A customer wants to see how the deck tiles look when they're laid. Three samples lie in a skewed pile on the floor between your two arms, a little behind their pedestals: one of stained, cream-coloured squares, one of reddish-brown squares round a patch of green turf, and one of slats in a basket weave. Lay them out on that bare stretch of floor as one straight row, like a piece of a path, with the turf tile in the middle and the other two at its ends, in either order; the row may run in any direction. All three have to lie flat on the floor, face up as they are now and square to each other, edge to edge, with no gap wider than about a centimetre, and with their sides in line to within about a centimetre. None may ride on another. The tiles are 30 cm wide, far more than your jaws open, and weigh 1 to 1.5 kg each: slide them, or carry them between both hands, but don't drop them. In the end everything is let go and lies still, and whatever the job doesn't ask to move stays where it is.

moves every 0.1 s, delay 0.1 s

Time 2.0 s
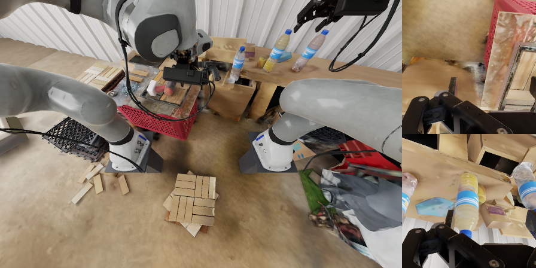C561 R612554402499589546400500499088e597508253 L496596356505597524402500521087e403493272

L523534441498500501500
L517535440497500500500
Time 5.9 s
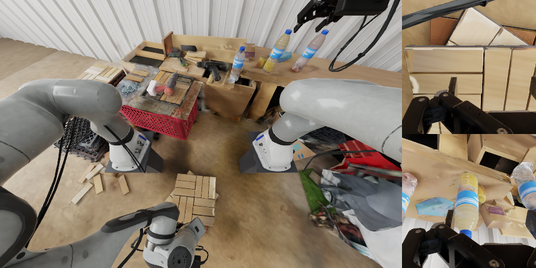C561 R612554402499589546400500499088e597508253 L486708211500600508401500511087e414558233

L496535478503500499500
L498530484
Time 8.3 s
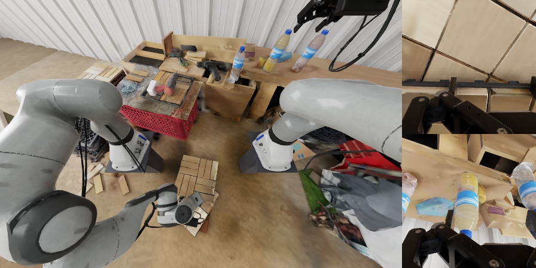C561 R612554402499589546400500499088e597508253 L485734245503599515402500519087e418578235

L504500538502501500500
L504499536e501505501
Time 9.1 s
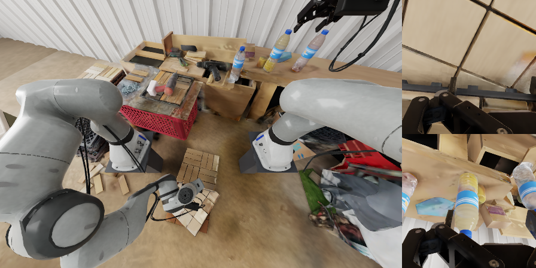C561 R612554402499589546400500499088e597508253 L488734263504599517402500522087e420580235

L500499503
L500499503
L500499503
L500499503
L500499502
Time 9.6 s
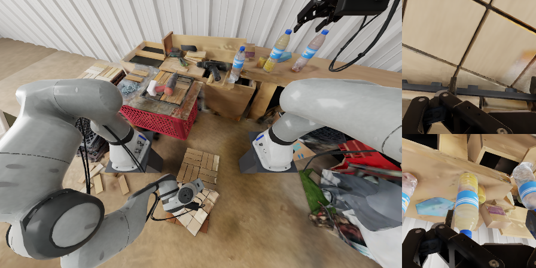C561 R612554402499589546400500499088e597508253 L488734264504598517402500522087e420580235

hold
hold
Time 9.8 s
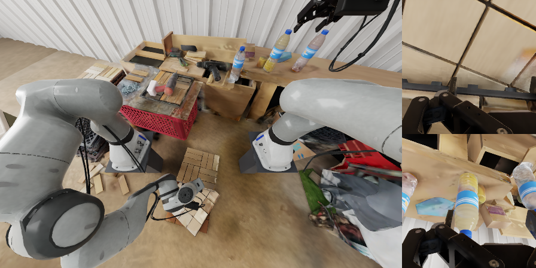C561 R612554402499589546400500499088e597508253 L488734264504598517402500522087e420580235

hold
L500500504
L500500509
L502500519499500500500
L503500525
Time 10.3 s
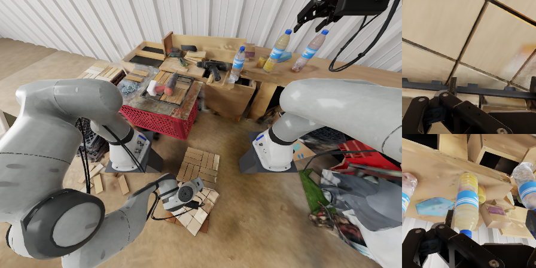C561 R612554402499589546400500499088e597508253 L488734266504598517402500522087e421580236

L504501529498500501500
L503501528
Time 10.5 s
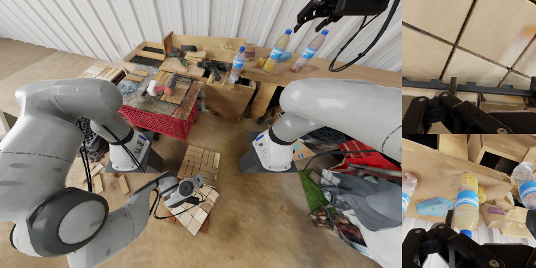C561 R612554402499589546400500499088e597508253 L489734272504599516402500522088e423580236

L503501527
L502501526499501500500
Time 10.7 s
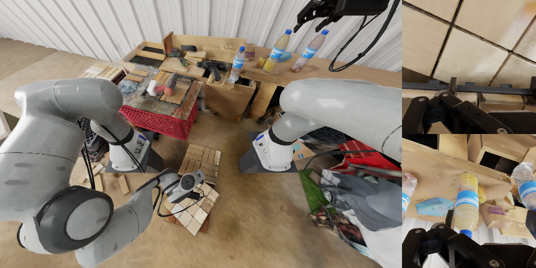C561 R612554402499589546400500499088e597508253 L489734278503599515402500522088e425581237

L501502522
L502501518
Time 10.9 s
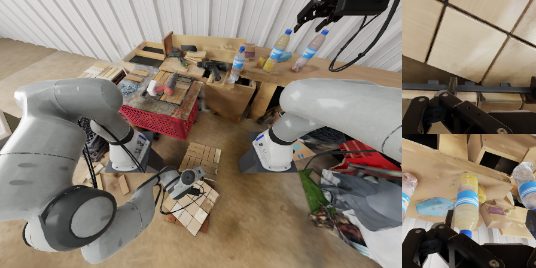C561 R612554402499589546400500499088e597508253 L489734283503599515403500523088e426582237

L502501513
L502501510499501500500
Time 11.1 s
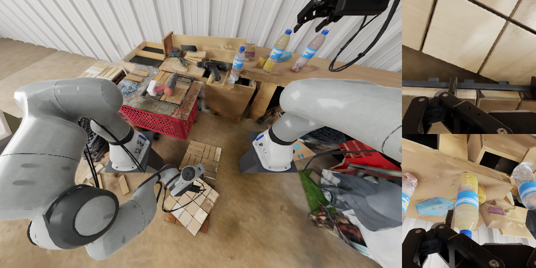C561 R612554402499589546400500499088e597508253 L490734286503599515403500523087e427583237

L503501510e511500503
L503501510e513499503
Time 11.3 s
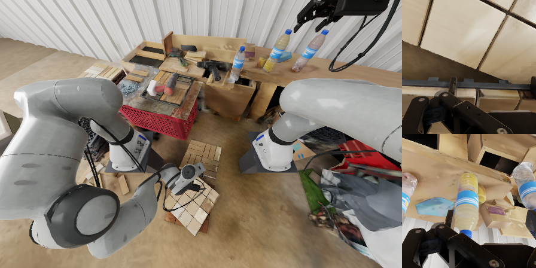C561 R612554402499589546400500499088e597508253 L490734288503599514403500524088e428583238

L504500509
L503500508
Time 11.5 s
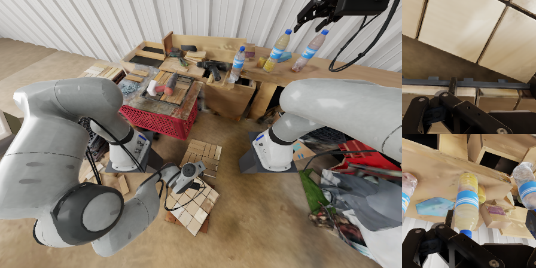C561 R612554402499589546400500499088e597508253 L490734290503599514403500524087e430583238

L502501508
L502502504
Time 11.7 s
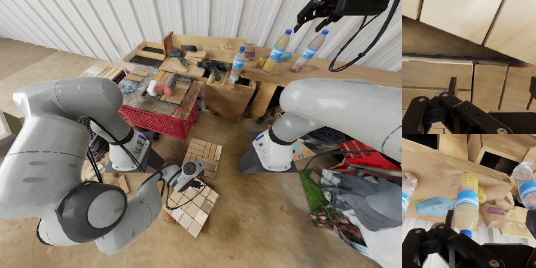C561 R612554402499589546400500499088e597508253 L491734292503599515403500524087e432583239

L503502504e508500503
L503501503e511498503
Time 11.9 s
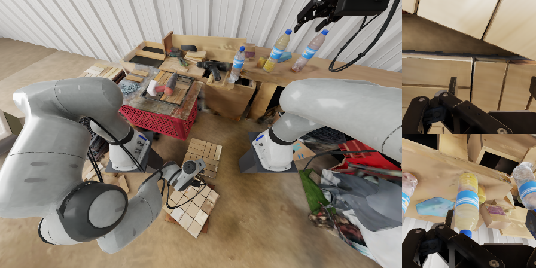C561 R612554402499589546400500499088e597508253 L491734294503599515403500524087e433583239

L502501501
L502501497
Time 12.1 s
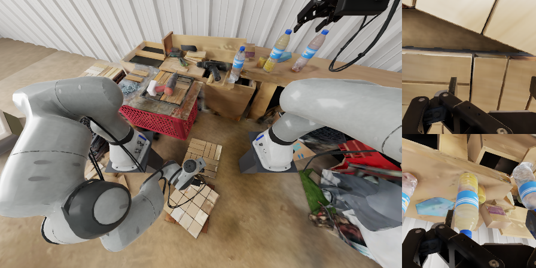C561 R612554402499589546400500499088e597508253 L492734295503599514403500524087e434582240

L500502496
L500502496
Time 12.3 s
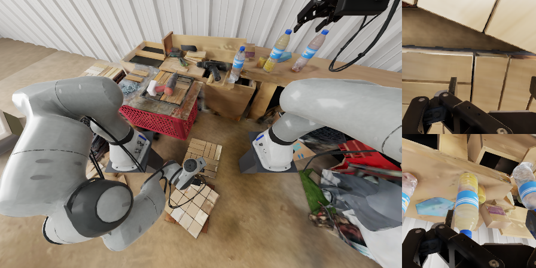C561 R612554402499589546400500499088e597508253 L491734295503599514403500524087e435582240

L501501497
L501501497
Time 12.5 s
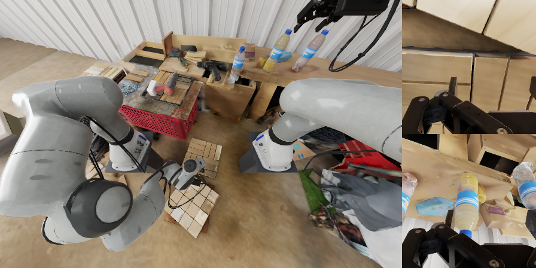C561 R612554402499589546400500499088e597508253 L491734295503599514403500524087e435582240

L501501498
hold
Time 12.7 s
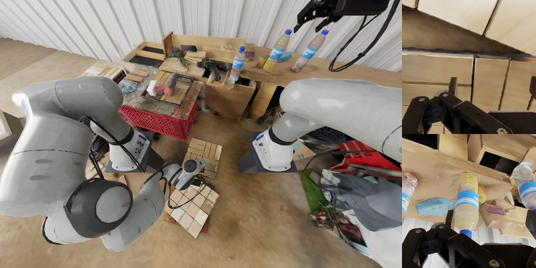C561 R612554402499589546400500499088e597508253 L491734294503599514403500524087e435582240

hold
hold
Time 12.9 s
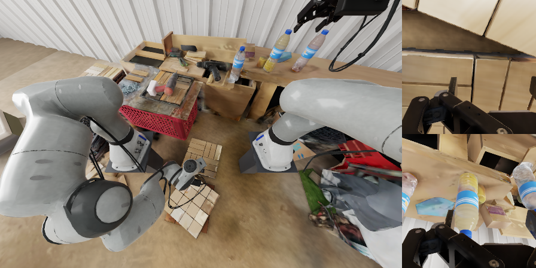C561 R612554402499589546400500499088e597508253 L491734294503599514403500524087e434582240

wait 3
L503501496499503501500
L506502492498506501500
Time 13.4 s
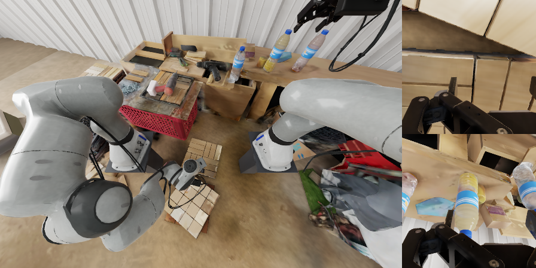C561 R612554402499589546400500499088e597508253 L492734294503599513403500525087e434583240

L513503484496511502500
L517504480495516503500
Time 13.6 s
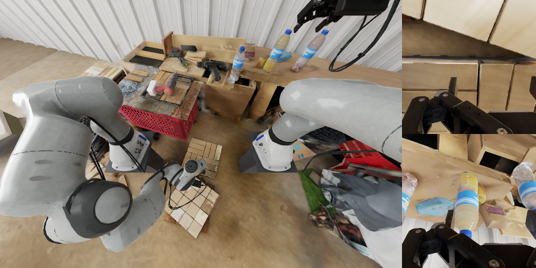C561 R612554402499589546400500499088e597508253 L493734291503599512405499530087e434583240

L520506477494516503500
L518508480495515502500e517502508
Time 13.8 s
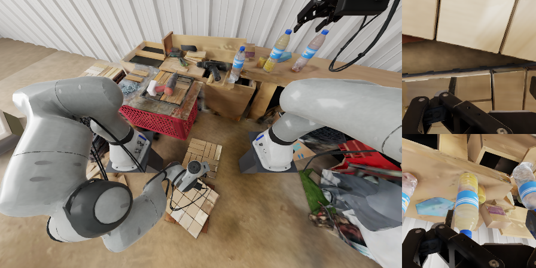C561 R612554402499589546400500499088e597508253 L497735286502600507409499541087e435584240

L516511482496513502500e520502509
L516512483496510502500
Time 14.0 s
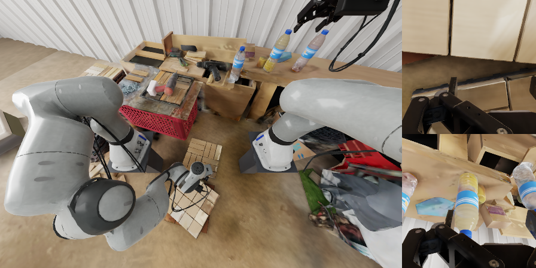C561 R612554402499589546400500499088e597508253 L501738281501600503415499553087e438585242

L509509486497507501500
L500506488499504501500
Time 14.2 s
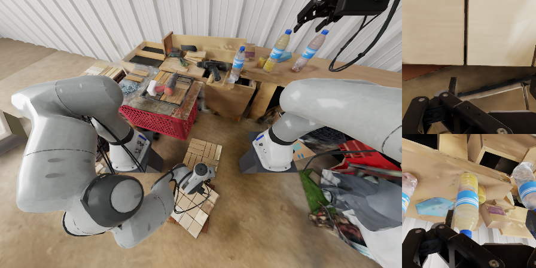C561 R612554402499589546400500499088e597508253 L504739279500600501417500556087e440585243

L492502489500500500500e501495499
L490500490e503491499
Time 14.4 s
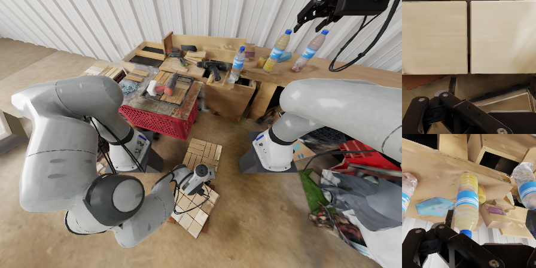C561 R612554402499589546400500499088e597508253 L503740276500600500418500558087e440586243

L484499491499495500500
L480499490499493501500
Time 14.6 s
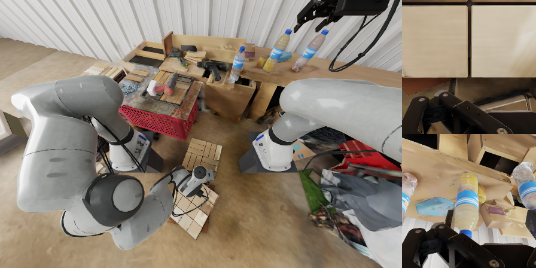C561 R612554402499589546400500499088e597508253 L500740275500600500417500555087e440584243

L474499486499491501500
L472499482499489501500
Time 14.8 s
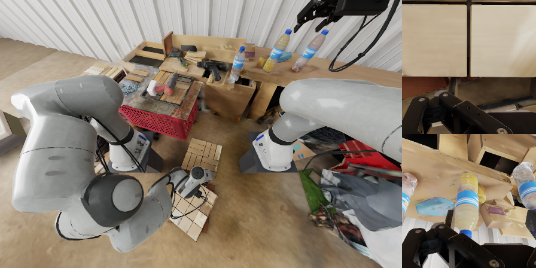C561 R612554402499589546400500499088e597508253 L497740273499600499414500551087e440583242

L471498478498489501500
L473498477499489500500e480493490
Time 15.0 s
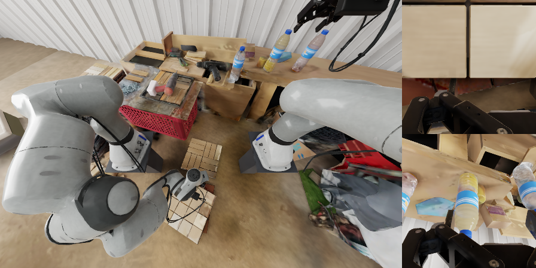C561 R612554402499589546400500499088e597508253 L491740269499600498410499544087e438581241

L475499474498489500500e476496490
L476499472499490500500
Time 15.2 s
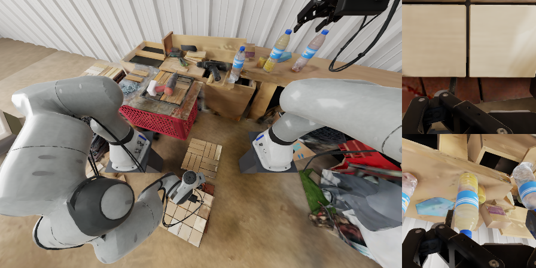C561 R612554402499589546400500499088e597508253 L485740264499600497406500535087e433580239

L478499470498490501500
L483498469498490501500
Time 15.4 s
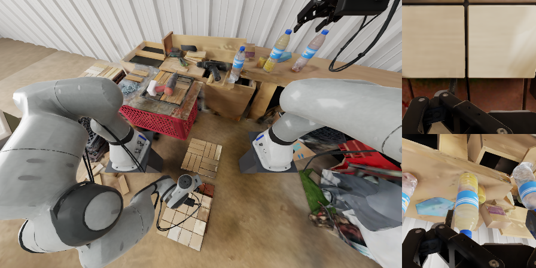C561 R612554402499589546400500499088e597508253 L479740258499600496404500528087e429579237

L488498470498492500500e480499495
L490500472499495500500e473503494
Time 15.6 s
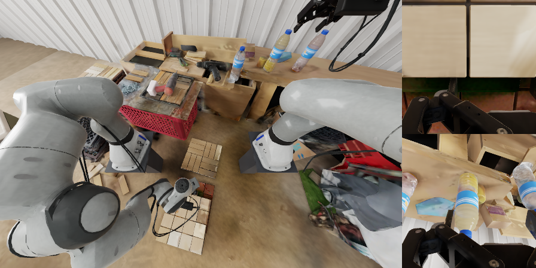C561 R612554402499589546400500499088e597508253 L477740253498600495403500523087e427578237

L492500480499497500500
L494500485
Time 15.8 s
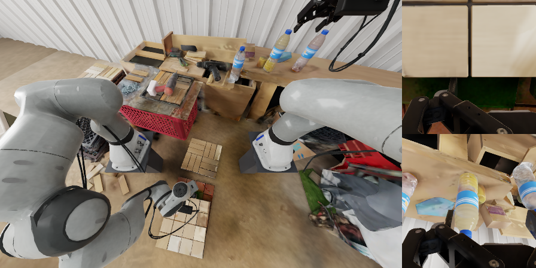C561 R612554402499589546400500499088e597508253 L475740249499600494402500519087e423578235

L501499493e497501500
L502499496e498501500
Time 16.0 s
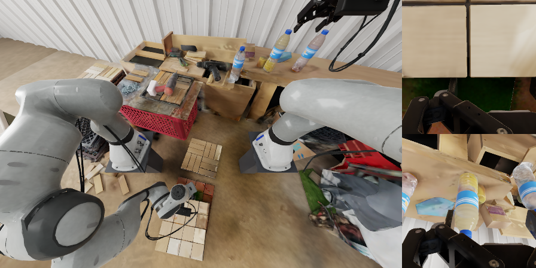C561 R612554402499589546400500499088e597508253 L474740247499600494402500518087e420579235

L500500498
hold
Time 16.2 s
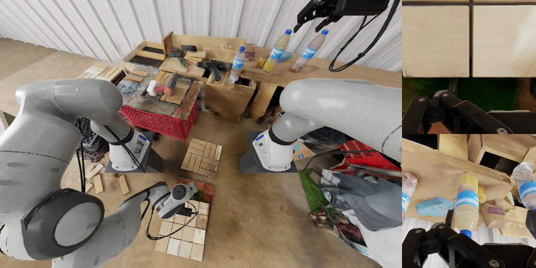C561 R612554402499589546400500499088e597508253 L475740246499600493402500518087e420579235

hold
hold
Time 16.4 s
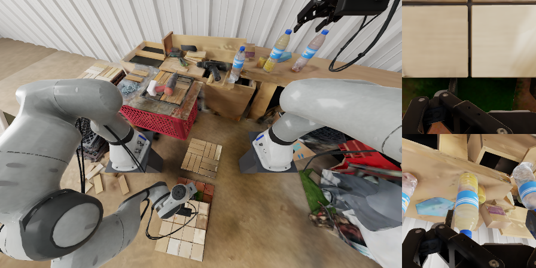C561 R612554402499589546400500499088e597508253 L475740246499600493402500518087e419579235

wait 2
L499499494
L498499490
L498500481500501500500
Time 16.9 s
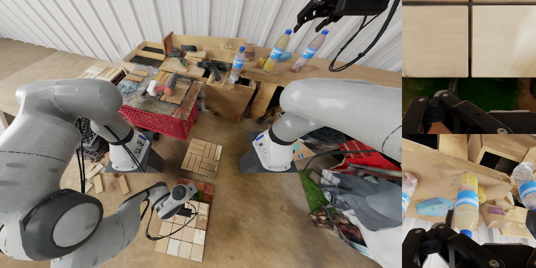C561 R612554402499589546400500499088e597508253 L474740245499600493402500518087e419579235

L498500476e482506499
L498501470501502500500e478508499
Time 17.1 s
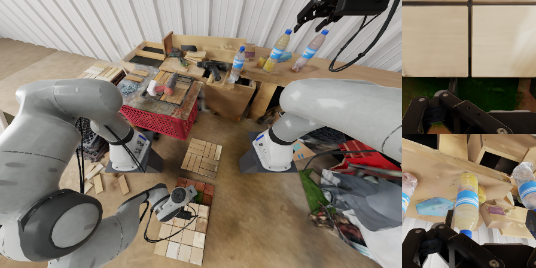C561 R612554402499589546400500499088e597508253 L474740241498600492402500519087e418579235

L497501468
L496502467501502500500
